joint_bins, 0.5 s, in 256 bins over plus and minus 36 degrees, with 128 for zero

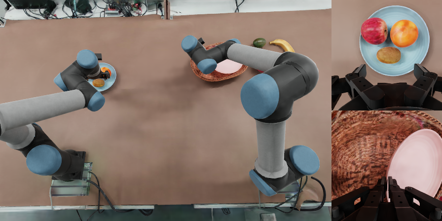R joints -152 -54 92 -123 -122 9, 567 -228 69, 18 -51 -84, 29 -79 54, 5. L joints -222 -87 131 -135 -71 -49, 448 409 121, 23 24 -94, 14 -97 -21, 85. Camera -101 4 1053, 36 3 -93, 0 -100 -3

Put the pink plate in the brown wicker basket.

128 130 128 126 128 128 0 128 128 128 128 128 128 254
